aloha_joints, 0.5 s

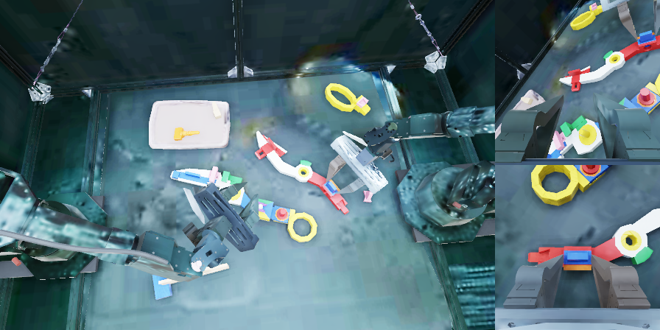R joints -36 -9 60 52 36 72, 62 -208 38, -25 44 -86, 86 51 1, 35. L joints -19 13 22 71 63 97, 27 14 157, 73 -49 -49, -69 -54 -49, 36. Camera -168 27 795, 37 -3 -93, -9 -100 -1
[-0.327, 0.228, 0.385, 1.247, 1.091, 1.695, 0.66, -0.632, -0.155, 1.045, 0.903, 0.632, 1.251, 0.63]

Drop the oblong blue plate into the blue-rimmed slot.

[0.019, 0.316, 0.185, 0.821, 1.319, 1.210, 0.65, -0.651, -0.222, 1.026, 0.823, 0.697, 1.339, 0.63]
